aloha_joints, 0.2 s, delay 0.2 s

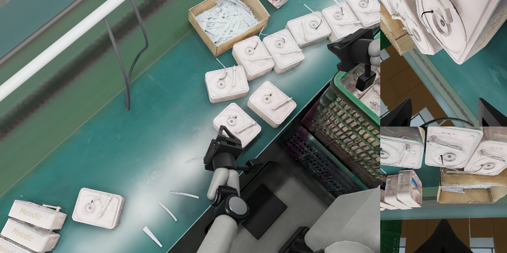R joints -91 98 -117 -126 -87 -4 -25, 310 -330 207, 66 -12 -74, 17 99 0, 0. L joints -44 55 -95 -116 -67 29 -3, 368 32 98, 66 -56 -50, -8 62 -78, 54. Camera 248 252 992, 21 -20 -96, -71 -71 -1
[-0.765, 0.958, -1.651, -2.022, -1.163, 0.505, -0.060, 0.60, -1.597, 1.718, -2.038, -2.191, -1.524, -0.074, -0.434, 0.00]

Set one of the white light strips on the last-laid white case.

[-0.849, 1.005, -1.626, -2.135, -0.963, 0.485, -0.321, 0.27, -1.595, 1.714, -2.040, -2.196, -1.525, -0.071, -0.437, 0.00]
